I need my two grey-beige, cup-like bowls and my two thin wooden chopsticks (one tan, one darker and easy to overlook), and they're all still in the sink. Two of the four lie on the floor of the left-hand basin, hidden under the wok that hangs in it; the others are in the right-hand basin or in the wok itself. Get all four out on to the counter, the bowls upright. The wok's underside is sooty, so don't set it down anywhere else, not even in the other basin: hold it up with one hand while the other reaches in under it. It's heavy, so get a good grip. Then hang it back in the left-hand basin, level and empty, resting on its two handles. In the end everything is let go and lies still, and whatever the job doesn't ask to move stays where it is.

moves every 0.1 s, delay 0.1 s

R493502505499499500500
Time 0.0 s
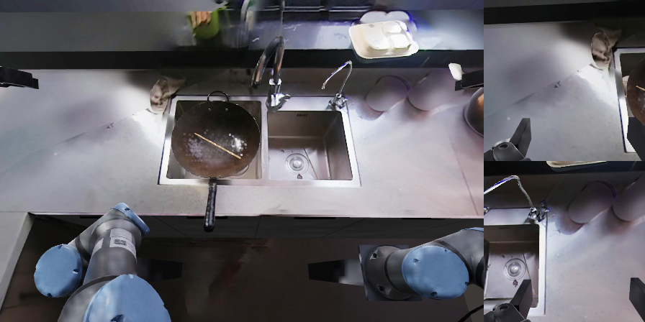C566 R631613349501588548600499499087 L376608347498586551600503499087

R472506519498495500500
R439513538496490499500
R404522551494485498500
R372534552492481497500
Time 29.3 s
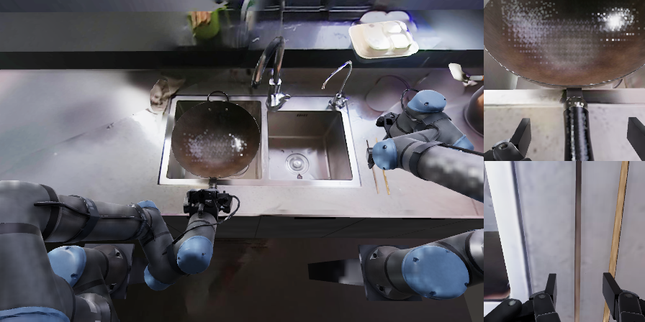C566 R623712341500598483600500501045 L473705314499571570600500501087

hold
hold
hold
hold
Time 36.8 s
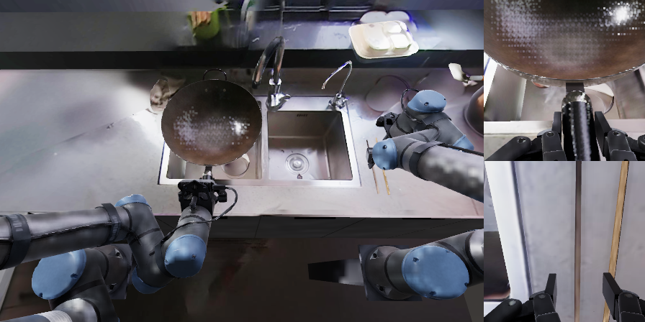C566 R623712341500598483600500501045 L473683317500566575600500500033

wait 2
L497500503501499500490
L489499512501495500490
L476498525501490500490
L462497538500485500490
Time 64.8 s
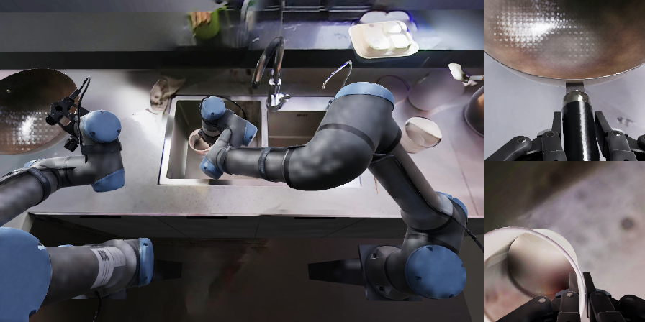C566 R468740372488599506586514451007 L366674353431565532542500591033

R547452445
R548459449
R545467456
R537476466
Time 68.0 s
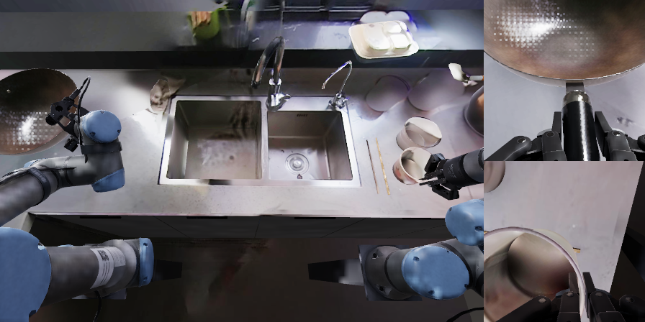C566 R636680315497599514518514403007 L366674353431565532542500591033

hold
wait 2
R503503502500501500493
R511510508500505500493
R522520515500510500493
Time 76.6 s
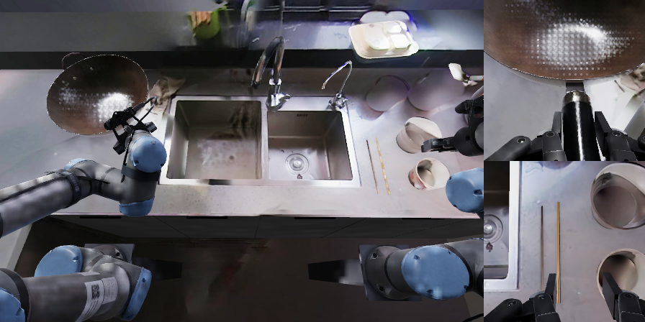C566 R640666337500595531600500501045 L413677354452566558577501564033

L601509461500529500490
L594509454499528500490
L584508448499526500490
L572507447500525500490
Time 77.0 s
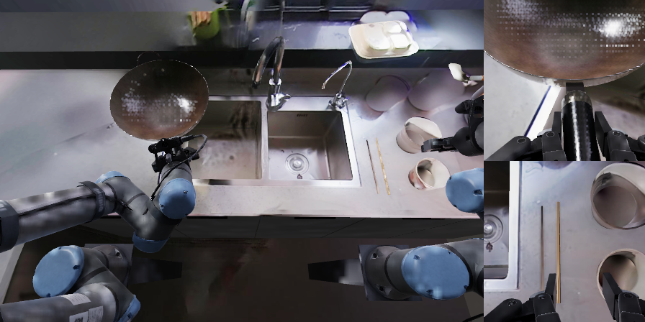C566 R640666337500595531600500501045 L449680339476566571595501532033

L560507448500522500490
L547506455500518500490
L534504464500513500490
L520503478500508500490
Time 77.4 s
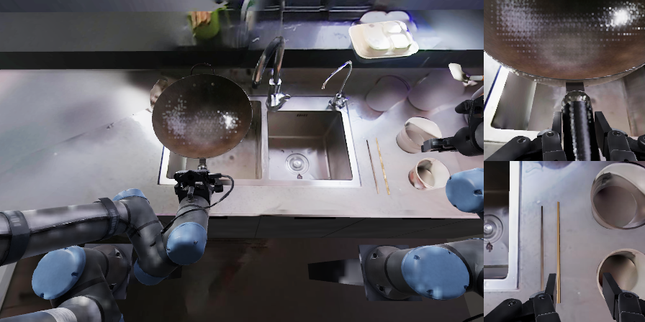C566 R640666337500595531600500501045 L470682321496566575600500506033

L508502490500504500490
L501501498
hold
hold
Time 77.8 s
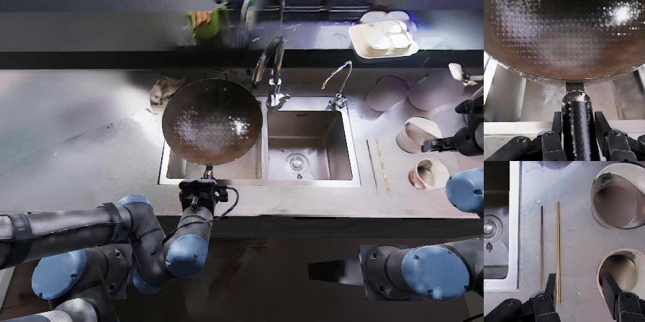C566 R640666337500595531600500501045 L473683317500566575600500500033

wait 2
L501506500
L503521502
L504541503
L503556502
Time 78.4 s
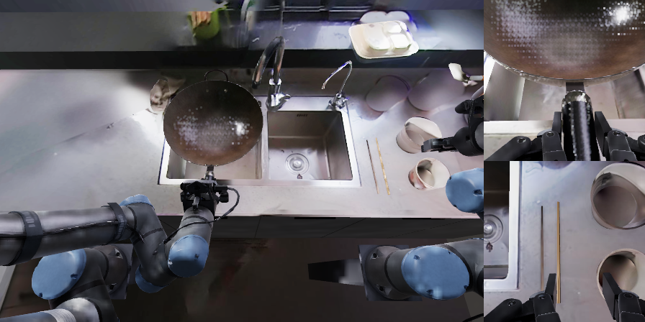C566 R640666337500595531600500501045 L474687317500566575600500500033

L499560499
L496553497
L495535496
L497516498
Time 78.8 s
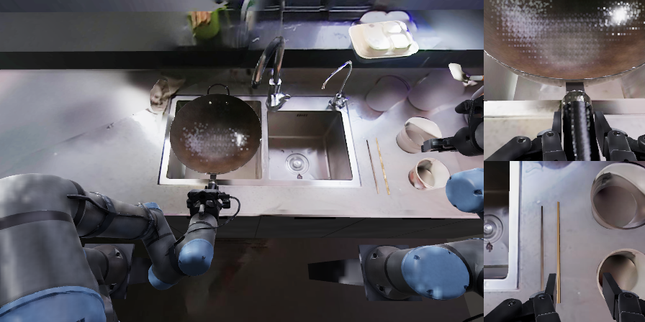C566 R640666337500595531600500501045 L474707317500566575600500500033

L499504499
hold
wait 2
L500505499499499500490
L500510499
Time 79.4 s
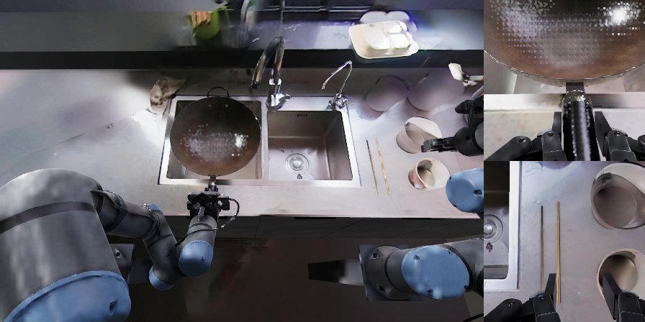C566 R640666337500595531600500501045 L473709317500566575600500500033

L500512499
L500509500
L500506500
L501504500
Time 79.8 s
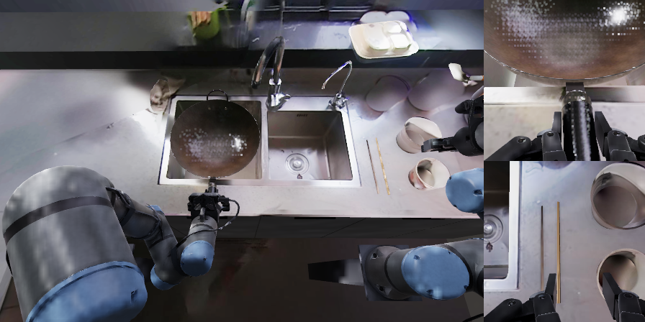C566 R640666337500595531600500501045 L473713316499566575600500501033

L501503500
L501503501
L500502501499500500532
L500501500499500500532
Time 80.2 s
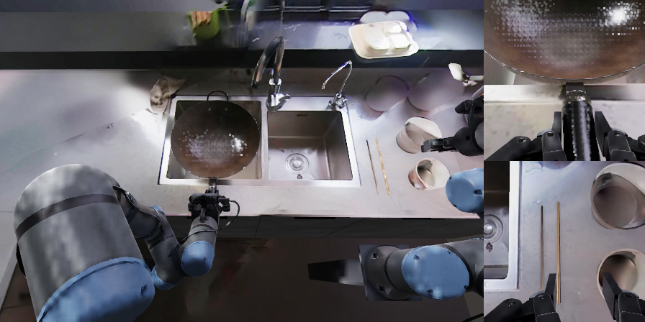C566 R640666337500595531600500501045 L473714316499566575600500501033

L500501499499500500532
L500502499500500500526
L500502499500500500514
hold
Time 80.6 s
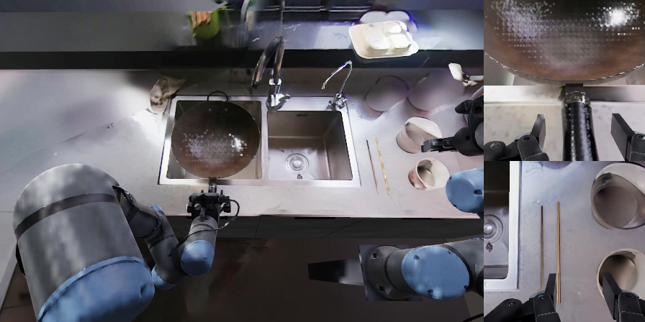C566 R640666337500595531600500501045 L473713317499566575600500501064

hold
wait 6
L500496497499500500505
L500490496499500500505
L500485494499500500505
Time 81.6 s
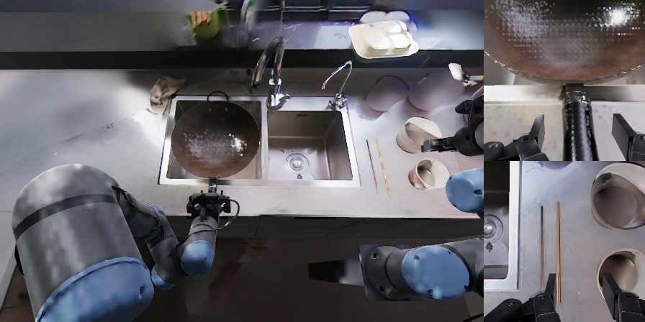C566 R640666337500595531600500501045 L473713316499567574600500501067

L500489496
L500488496500500500509
L500487497500500500509
L500483496500500500509
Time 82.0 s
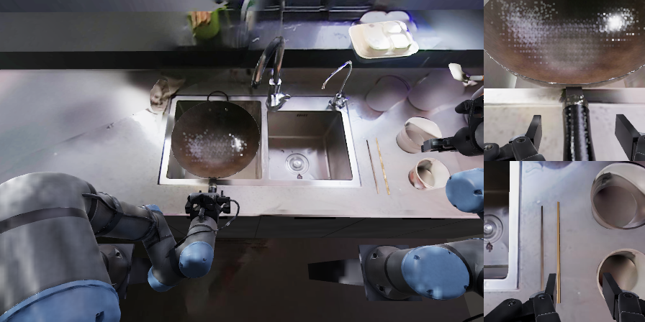C566 R640666337500595531600500501045 L473708315499567574600500501074

L500484496
L500484496
L500485496
L500485498500500500509
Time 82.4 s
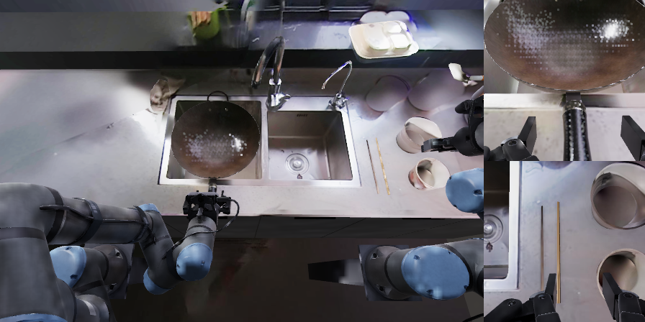C566 R640666337500595531600500501045 L473702314499567574600500501079

L500484498500500500509
L500483499500500500508
L501483499
L501483499
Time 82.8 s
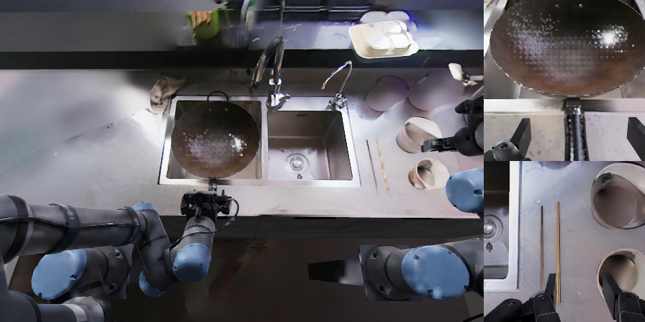C566 R640666337500595531600500501045 L473696313499567574600500501087

L501484499
L500490499
L500496500
hold
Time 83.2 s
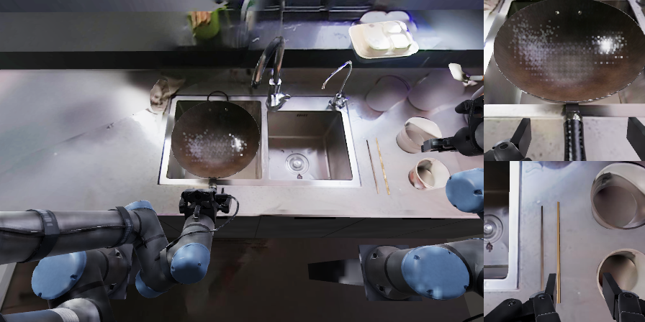C566 R640666337500595531600500501045 L473692313499567574600500501087

hold
hold
hold
hold
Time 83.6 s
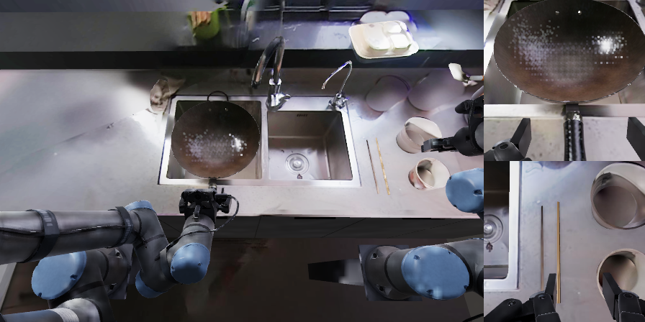C566 R640666337500595531600500501045 L473692313499567574600500501087

hold
hold
hold
hold
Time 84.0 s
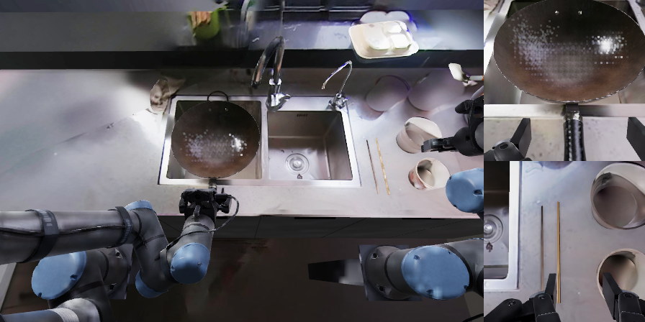C566 R640666337500595531600500501045 L473692313499567574600500501087

hold
hold
hold
hold
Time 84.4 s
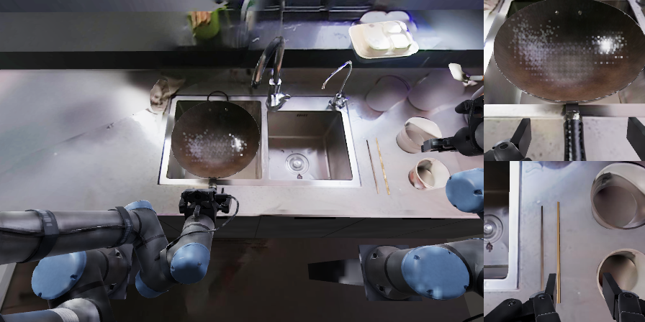C566 R640666337500595531600500501045 L473692313499567574600500501087

done
